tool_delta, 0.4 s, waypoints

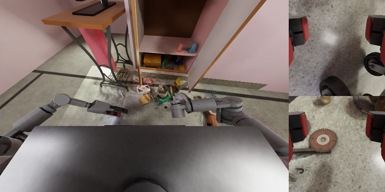R 496 761 390, 67 67 31, 42 1 -91, 106. L -222 774 288, 69 73 6, 73 -68 -6, 106. Base. Camera 931, 0 84 54, 100 0 0

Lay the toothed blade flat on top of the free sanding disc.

R500500500 L500500500500500500500 B515512500
